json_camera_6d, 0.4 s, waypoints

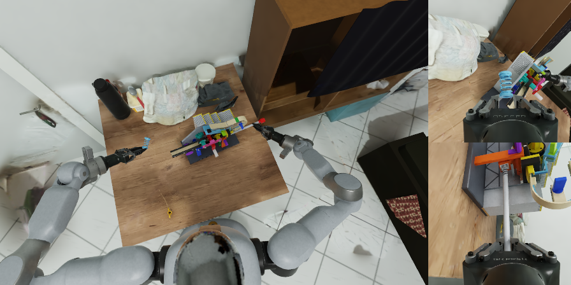R 218 -97 1297, -80 -47 37, -9 -52 -85, 12. L -327 27 1075, 72 -33 61, 69 26 -67, 27. Camera 1264, -1 -36 -93
{"right": {"position": [0.218, -0.097, 1.297], "rotation": [-0.594, 0.713, -0.372, -0.085, -0.516, -0.852], "gripper": 0.012}, "left": {"position": [-0.327, 0.027, 1.075], "rotation": [-0.062, -0.907, -0.415, 0.693, 0.260, -0.673], "gripper": 0.027}}

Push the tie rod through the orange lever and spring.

{"right": {"position": [0.209, -0.092, 1.295], "rotation": [-0.587, 0.722, -0.367, -0.086, -0.506, -0.858], "gripper": 0.000}, "left": {"position": [-0.327, 0.027, 1.076], "rotation": [-0.070, -0.908, -0.413, 0.701, 0.250, -0.668], "gripper": 0.000}}
